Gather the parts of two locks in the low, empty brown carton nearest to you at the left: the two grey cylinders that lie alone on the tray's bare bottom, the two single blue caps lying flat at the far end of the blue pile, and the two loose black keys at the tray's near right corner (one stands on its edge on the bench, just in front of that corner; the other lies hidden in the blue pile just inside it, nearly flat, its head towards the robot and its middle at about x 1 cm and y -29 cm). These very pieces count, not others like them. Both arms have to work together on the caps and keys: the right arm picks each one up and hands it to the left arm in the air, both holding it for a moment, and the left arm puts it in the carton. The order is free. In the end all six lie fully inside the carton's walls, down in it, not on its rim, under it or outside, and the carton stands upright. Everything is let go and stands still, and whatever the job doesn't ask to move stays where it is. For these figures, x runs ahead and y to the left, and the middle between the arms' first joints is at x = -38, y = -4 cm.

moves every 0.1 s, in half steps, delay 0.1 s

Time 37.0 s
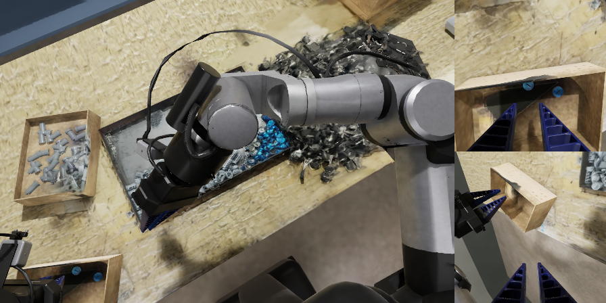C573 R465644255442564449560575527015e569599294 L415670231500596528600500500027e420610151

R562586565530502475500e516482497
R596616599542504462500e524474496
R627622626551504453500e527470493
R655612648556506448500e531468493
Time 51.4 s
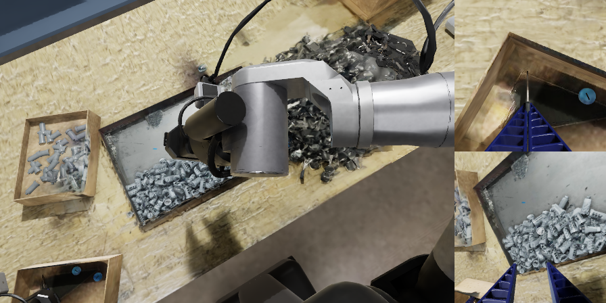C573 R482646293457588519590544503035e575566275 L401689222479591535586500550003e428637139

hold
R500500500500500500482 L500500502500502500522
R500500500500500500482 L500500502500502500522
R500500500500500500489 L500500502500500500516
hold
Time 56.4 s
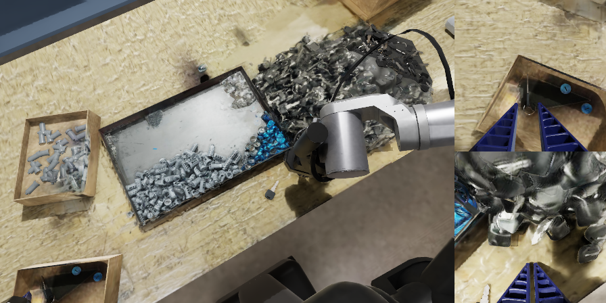C573 R553690293502600508596500474003e610589284 L401668223479591535587501550024e424627142

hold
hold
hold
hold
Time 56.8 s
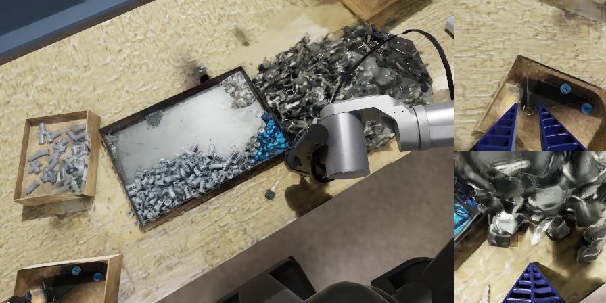C573 R553690293502600508596501474000e610588284 L401668223479591535587501550024e424627142

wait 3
R491494493500504500532
R482488489502508500532
R475486486502508500523
R475486486502508500505
R475486486504508499500
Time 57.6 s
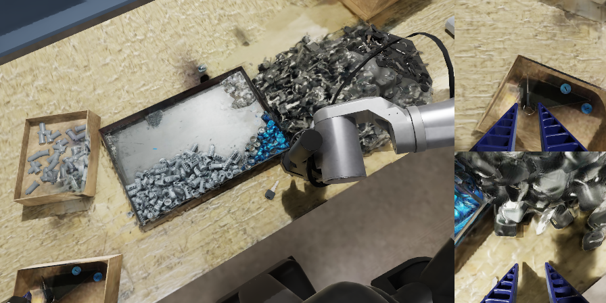C573 R550688291503600509595500468031e607587285 L401668223479591535587501550024e424627142

R480490489502506500500
R480494489502506498500
R476494488504508497500
R473492486504508499500
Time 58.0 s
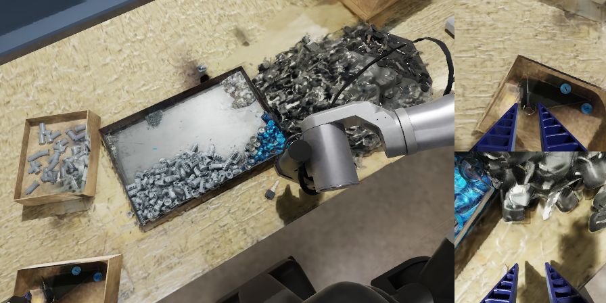C573 R546686288505599511592500462031e602585286 L401668223479591535587501550024e424627142

R477494486502506500500
R480496487502506500500
R480496489502506500500
R485496492
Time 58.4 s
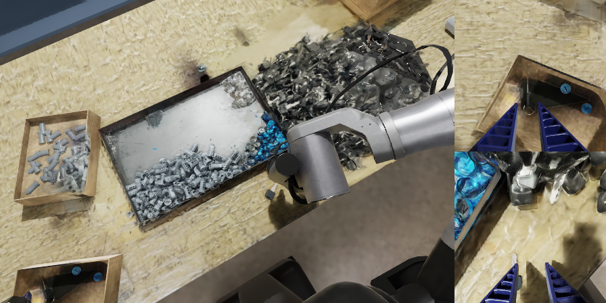C573 R542686286506599512590500457031e596584287 L401668223479591535587501550024e424627142

R485496494500504500500
R485496492502506500500
R485498492
R487498494502502500500
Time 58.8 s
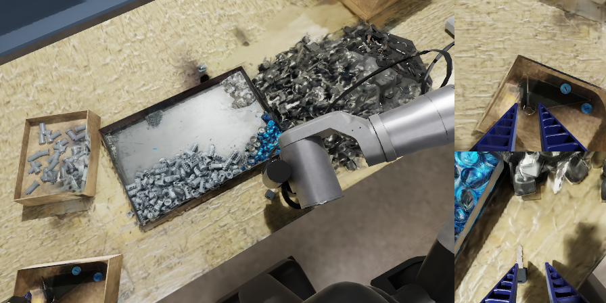C573 R539685284507599513589500454031e592583287 L401668223479591535587501550024e424627142

R487498494
R487498494500504502500
R489498496
R489498496
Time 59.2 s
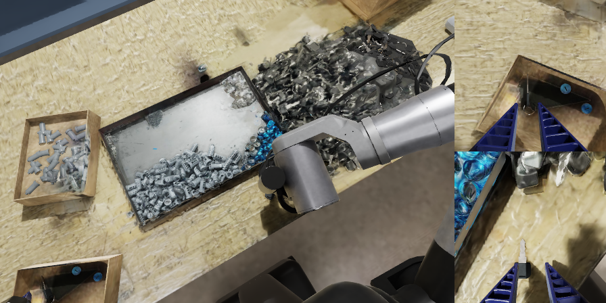C573 R538685283508599514588500452031e590582287 L401668223479591535587501550024e424627142

R489498496500502500500
R489498496
R489498496502502500500
R491498497
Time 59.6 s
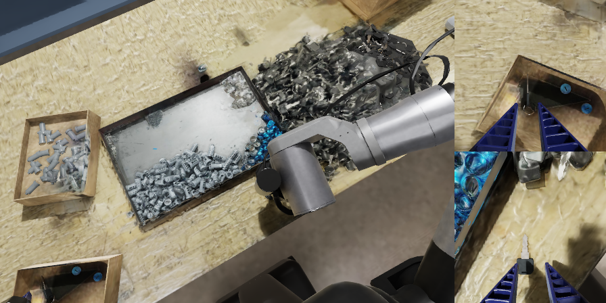C573 R536685282508599514587500450031e588582287 L401668223479591535587501550024e424627142

R493498497500502502500
R493498497
R491498495500502500500
R489498496
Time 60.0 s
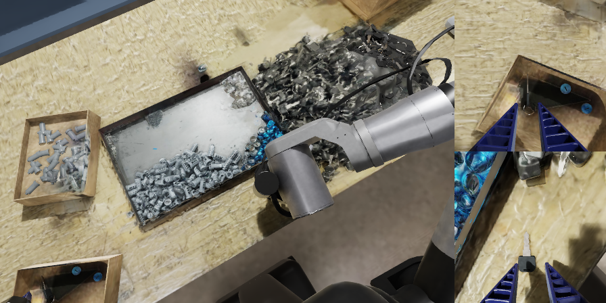C573 R535685282508599514586500449031e586581287 L401668223479591535587501550024e424627142

R491498497
R491498497502502500500
R491498495
R493498497
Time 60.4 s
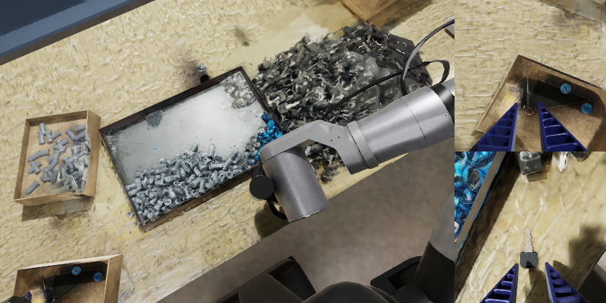C573 R534685281509599515585500448031e584581287 L401668223479591535587501550024e424627142

hold
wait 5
R500516502500502500500e497508505
R498546500e484520513
R501554496e480524514
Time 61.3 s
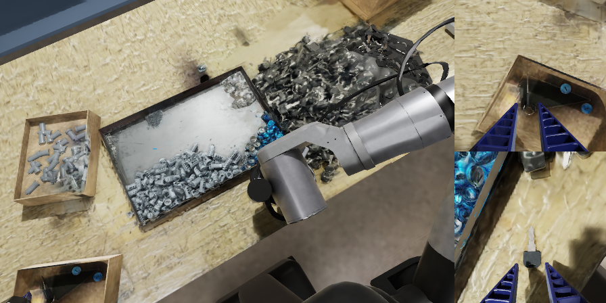C573 R533687281508598515585501448031e583582287 L401668223479591535587501550024e424627142

R505532495e491514508
R504510497
hold
hold
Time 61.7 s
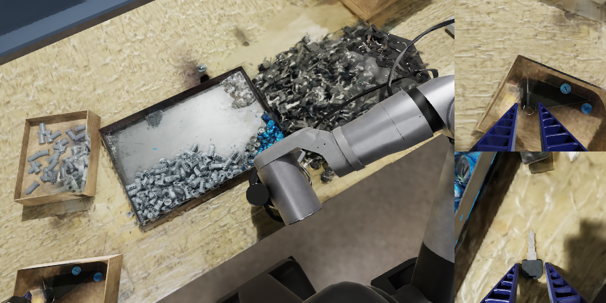C573 R533692281509598515585500447031e580584289 L401668223479591535587501550024e424627142

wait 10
R502502500498502500469
R502502500498502500469
R502504500500500500480
R502504498500500500480
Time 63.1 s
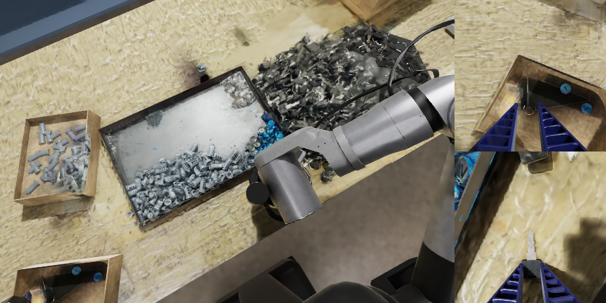C573 R533692281509599515585500447021e580584289 L401668223479591535587501550024e424627142

R502502498500500500480
hold
R502504498
R502504498
R502502498
R502502498
R502504498
R502504498
R502502498
R502502498
R502504498
R502504498
R502502498
R502502498
R502482500e510494496
R502444500e526480487
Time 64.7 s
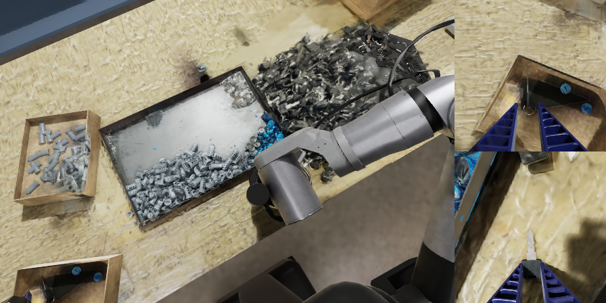C573 R533691281509598515584500446021e581584289 L401668223479591535587501550024e424627142

R498432500e530476485
R494462501e517488491
R498490500
hold
